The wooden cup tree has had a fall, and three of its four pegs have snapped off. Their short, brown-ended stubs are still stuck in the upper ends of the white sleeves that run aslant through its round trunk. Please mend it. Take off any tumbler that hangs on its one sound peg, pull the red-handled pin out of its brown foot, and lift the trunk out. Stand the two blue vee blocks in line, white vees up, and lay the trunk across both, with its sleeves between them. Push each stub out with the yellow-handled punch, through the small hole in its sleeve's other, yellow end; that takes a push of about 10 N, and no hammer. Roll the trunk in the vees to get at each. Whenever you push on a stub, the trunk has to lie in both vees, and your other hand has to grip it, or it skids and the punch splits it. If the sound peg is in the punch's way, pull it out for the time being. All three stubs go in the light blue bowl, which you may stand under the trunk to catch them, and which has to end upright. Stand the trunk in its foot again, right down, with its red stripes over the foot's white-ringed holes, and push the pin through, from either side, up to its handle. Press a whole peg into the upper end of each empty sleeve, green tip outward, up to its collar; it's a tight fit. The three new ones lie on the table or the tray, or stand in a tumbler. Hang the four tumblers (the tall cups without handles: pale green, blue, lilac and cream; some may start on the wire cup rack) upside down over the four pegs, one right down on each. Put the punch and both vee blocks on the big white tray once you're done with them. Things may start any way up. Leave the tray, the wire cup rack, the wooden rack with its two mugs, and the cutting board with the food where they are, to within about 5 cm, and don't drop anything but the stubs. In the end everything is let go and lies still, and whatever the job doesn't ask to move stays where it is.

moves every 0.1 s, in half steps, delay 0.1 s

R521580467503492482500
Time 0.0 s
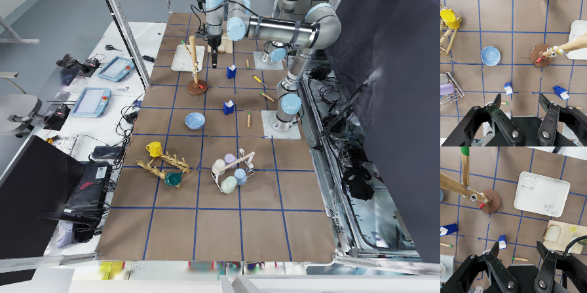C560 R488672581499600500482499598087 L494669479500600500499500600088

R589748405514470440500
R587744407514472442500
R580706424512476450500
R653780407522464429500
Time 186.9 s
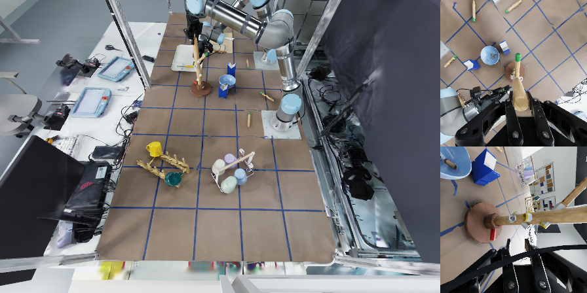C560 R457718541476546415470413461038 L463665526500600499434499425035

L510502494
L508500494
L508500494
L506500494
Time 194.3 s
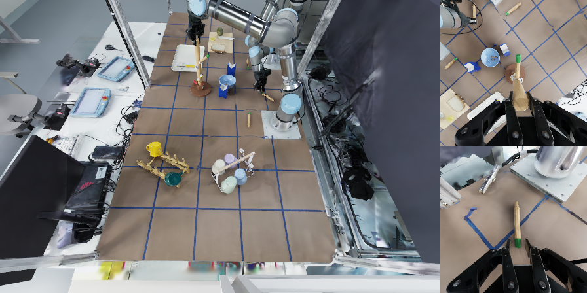C560 R589755517534587466429500430030 L466665524499600499434499425035

R500502500500500500478
R500502500500500500486
R500502500500500500486
R500502500500500500486
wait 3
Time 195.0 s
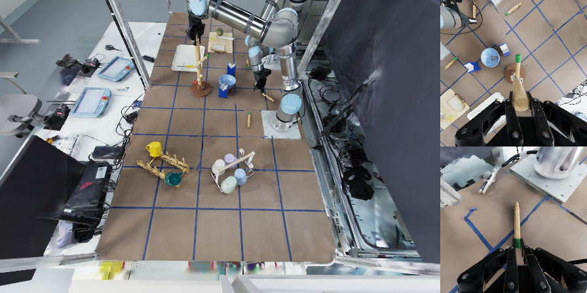C560 R590755517535587465429500430014 L466665524499600499434499425035

hold
R500486502
R500470504
R500448504
R498430500
R498428500
R498430500
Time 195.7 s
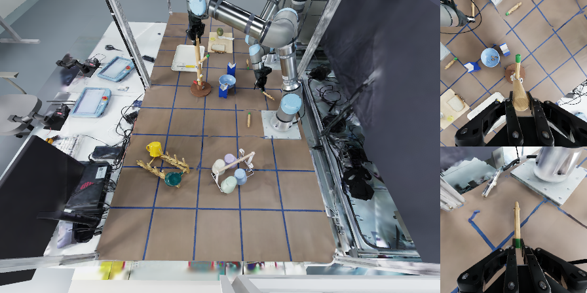C560 R590751517535587465429501430014 L466665524499600499434499425035

R498448500
R498464500
R498478500
R498488498
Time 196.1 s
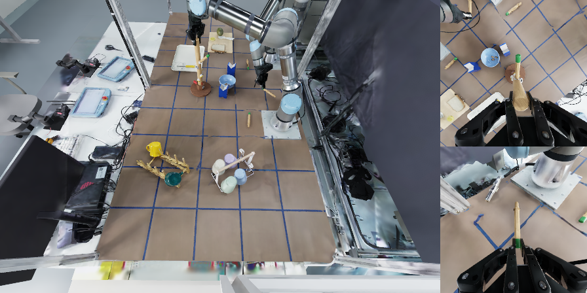C560 R590744517535587465429501430014 L466665524499600499434499425035

R498492498
R498496498
hold
hold
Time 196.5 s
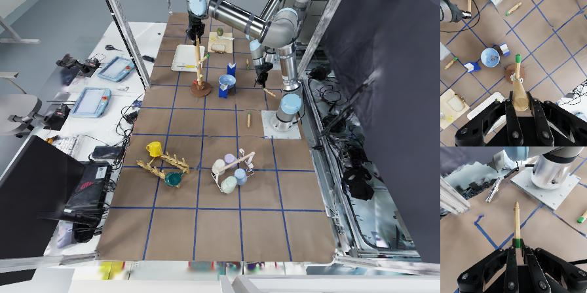C560 R590743517535587465429500430014 L466665524499600499434499425035

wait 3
R492500502502500504490
R466496505506502510490
R424492510511504522490
R376480516517506536490
R327466525525512549490
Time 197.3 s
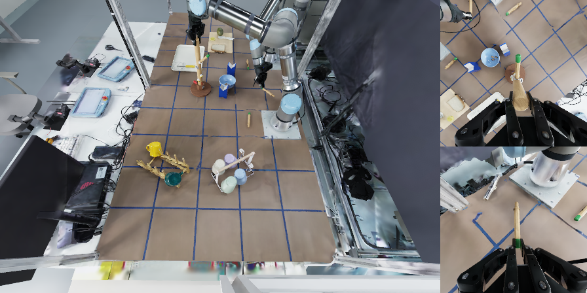C560 R586743517531589467429499430014 L466665524499600499434499425035

R281442535532516563490
R245416546536522573490
R295426538528520559490
R281400549530524563490
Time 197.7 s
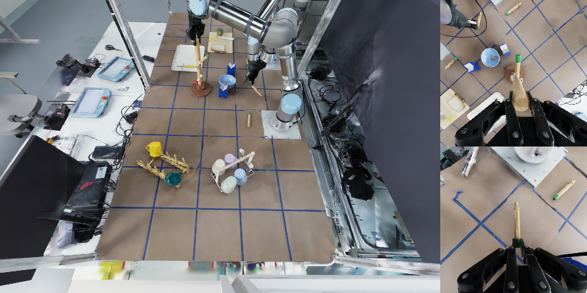C560 R566739520511596476426492433014 L466665524499600499434499425035

R276376559530528565490
R321394549524522551490
R310370560526526557490
R312350568526530559490
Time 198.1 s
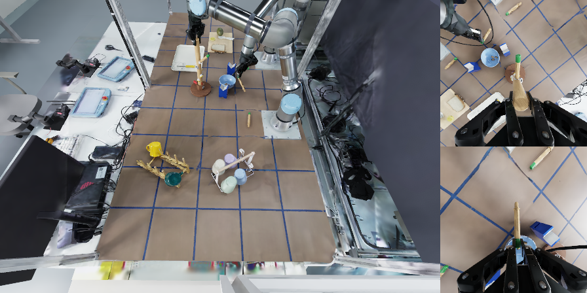C560 R537725527480598490424479439014 L466665524499600499434499425035

R310330578526534563490
R354362562519528549490
R372364562517526545490
R398380555513522538490
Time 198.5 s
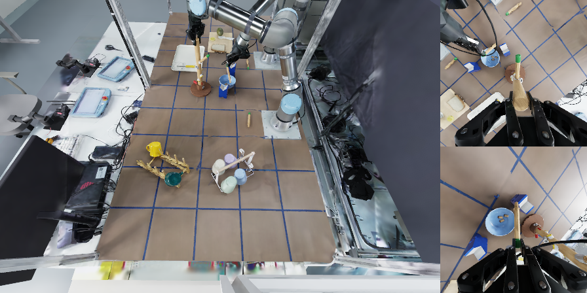C560 R515707535457590504423466446014 L466665524499600499434499425035

R421402546511518530490
R447430534507514522490
R469456521504508514490
R482476511502504508490
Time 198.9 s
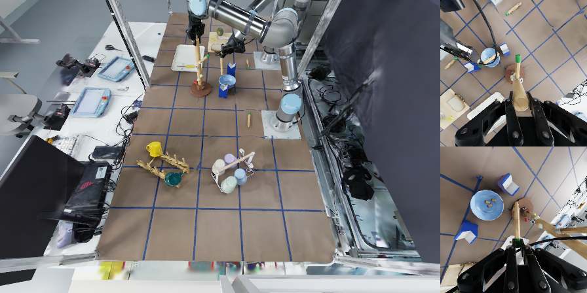C560 R505695541446584512424459450014 L466665524499600499434499425035

R490488506
R494494502
R496498502
hold
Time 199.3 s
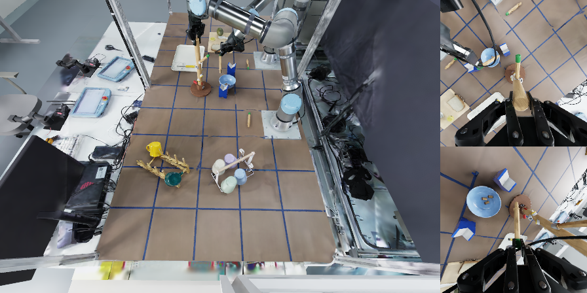C560 R504693542445582513425457450014 L466665524499600499434499425035

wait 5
R490504500502504504490
R458512503506512516490
R422520510511524534490
R394528515516536552490
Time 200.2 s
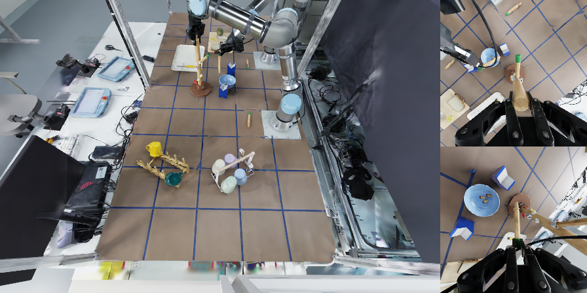C560 R502693542443581515425456451014 L466665524499600499434499425035

R387530521518542563490
R401530525516544566490
R427524522512538556490
R456516515507526540490
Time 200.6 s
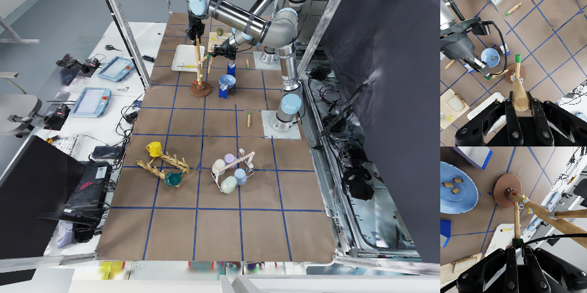C560 R488697544429564530430442459014 L466665524499600499434499425035

R476510509505516524490
R490506504502508514490
R496502502502504506490
R498502500
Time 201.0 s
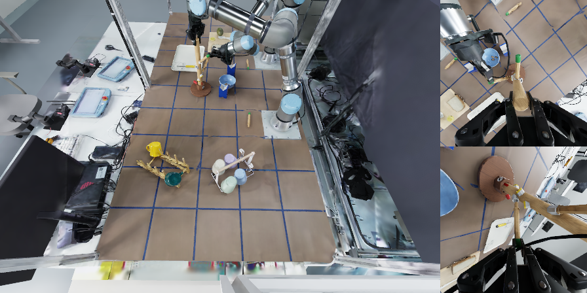C560 R485698546425554538434434463014 L466665524499600499434499425035

hold
hold
hold
hold
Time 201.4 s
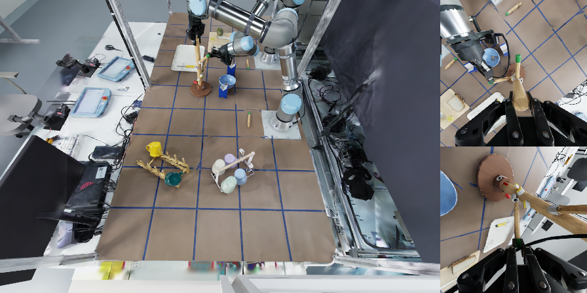C560 R484698546424553539435433463014 L466665524499600499434499425035

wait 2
R500502500
R498504500
R498506500
R498506500
R496506500
R498504500
R498504500
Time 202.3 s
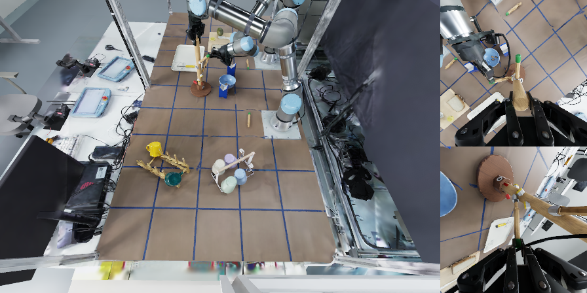C560 R484699546424553539435433463014 L466665524499600499434499425035

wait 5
R498502500
R498504498
R496506496
R496506494
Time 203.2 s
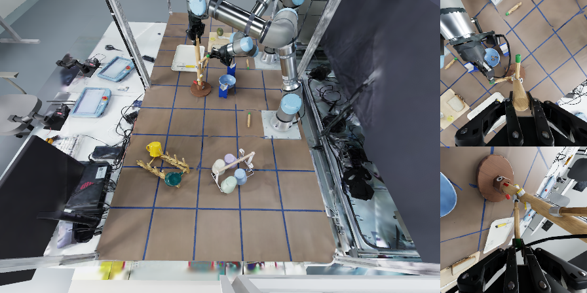C560 R484700546424553539435433463014 L466665524499600499434499425035

R496508494
R496508492
R494508492
R494508492
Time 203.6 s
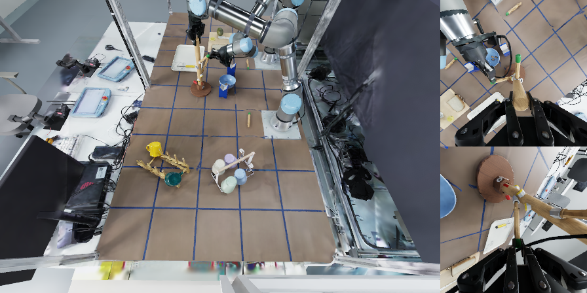C560 R483701545424553539435434463014 L466665524499600499434499425035

R494510490
R494512490
R494510490
R494510490
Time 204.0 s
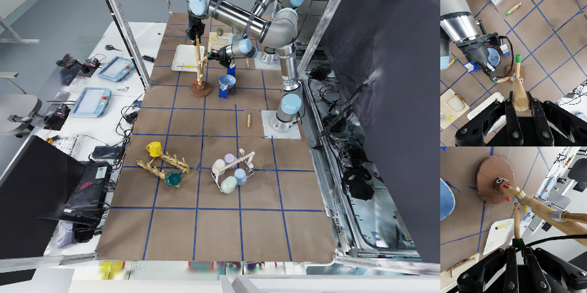C560 R482702544424553539435434463014 L466665524499600499434499425035

R494510490
R496508492
R496508492
R496506494
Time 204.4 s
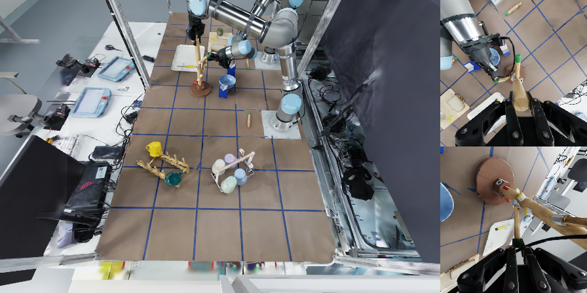C560 R481703543424553539435434463014 L466665524499600499434499425035

R496508492
R498508492
R498508492
R498508492
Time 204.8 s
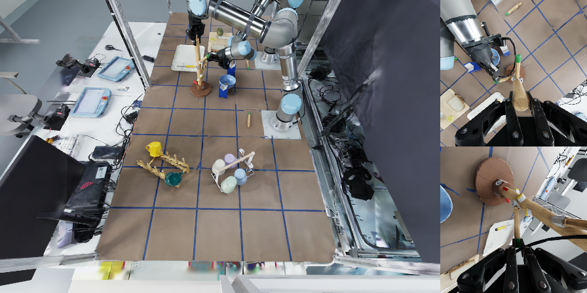C560 R481704543424553539435433463014 L466665524500600499434499425035

R498506494
R498506494
R498506494
R500506494
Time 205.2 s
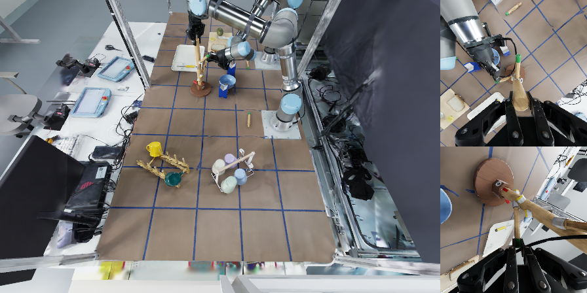C560 R480704542424553539435433463014 L466665524500600499434499425035

R498506494
R498506494
R500506494
R500508494
